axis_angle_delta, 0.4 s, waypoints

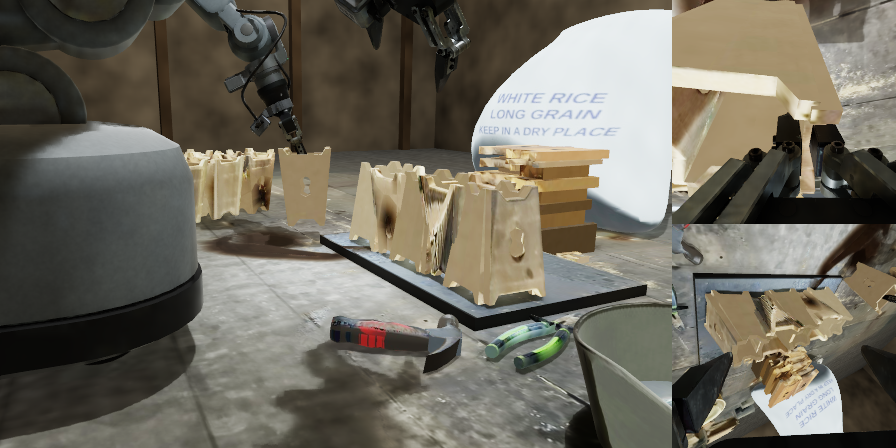R 259 -273 340, 36 62 -69, -36 78 51, 99. L 367 323 171, 35 -20 -91, 33 94 -8, 7. Camera -80 -835 298, 40 89 -21, 91 -41 0

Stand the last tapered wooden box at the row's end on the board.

right position: 0.0 0.0 0.0; gripper: 9.9
left position: 8.9 -1.2 -0.5; rotation: 0.03 0.00 1.00 15.5; gripper: 0.0
